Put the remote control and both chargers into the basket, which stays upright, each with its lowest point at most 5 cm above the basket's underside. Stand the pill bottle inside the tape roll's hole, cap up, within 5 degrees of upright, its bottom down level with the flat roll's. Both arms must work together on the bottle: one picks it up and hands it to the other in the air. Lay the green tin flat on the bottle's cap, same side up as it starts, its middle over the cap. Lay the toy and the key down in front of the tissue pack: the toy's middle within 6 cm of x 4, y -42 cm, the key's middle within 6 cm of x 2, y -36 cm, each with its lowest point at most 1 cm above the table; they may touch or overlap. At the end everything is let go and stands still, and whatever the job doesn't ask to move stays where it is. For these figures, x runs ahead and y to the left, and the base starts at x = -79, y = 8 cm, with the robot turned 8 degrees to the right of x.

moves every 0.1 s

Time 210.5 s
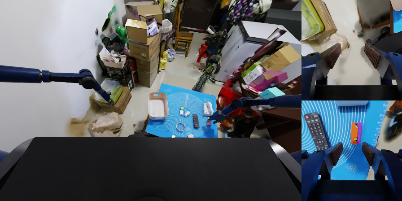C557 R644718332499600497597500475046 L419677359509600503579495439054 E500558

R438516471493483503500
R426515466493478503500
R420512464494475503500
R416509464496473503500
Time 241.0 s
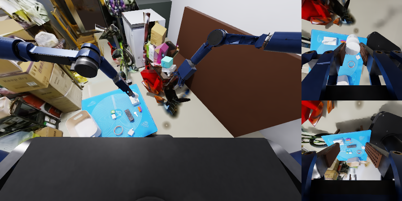C557 R534627366461592499525510404058 L466629347529595514553496415030 E500558

hold
hold
L498505501499499500490
L491521503497497502490
L483543503495495505490
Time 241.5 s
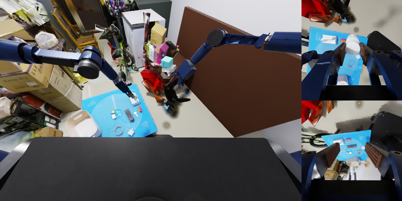C557 R533627366461592499525510404058 L464635348527595512556495417030 E500558

L474563501493492507490
L466579494492490509490
L458590484491489510490
L451596471490490511490
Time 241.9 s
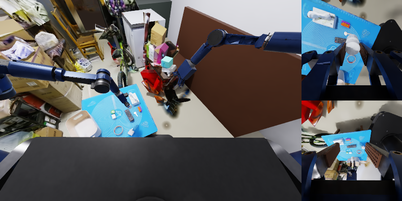C557 R533627366461592499525510404058 L447670345512599504569494427030 E500558

L448594459490490512490
L449588450490491512490
L452578445490493511490
L458563447492494510490
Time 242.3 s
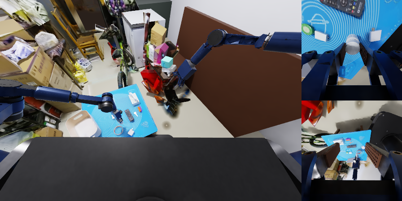C557 R533627366461592499525510404058 L426705325495599491578498437030 E500558

L468545456494496508490
L482526471496498504490
L494509488
L498502498
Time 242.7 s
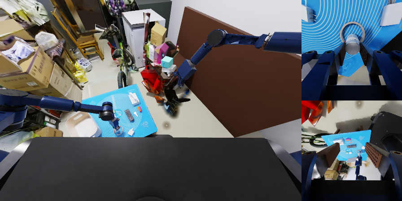C557 R533627366461592499525510404058 L419715314489598486580500440030 E500558

L500500500
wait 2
L500506501
L501512501
L501514500
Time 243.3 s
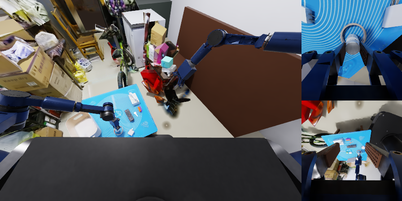C557 R533627366461592499525510404058 L419718315489598486580500440030 E500558

L501514500
L501512500
L502510499
L501505500500500500521
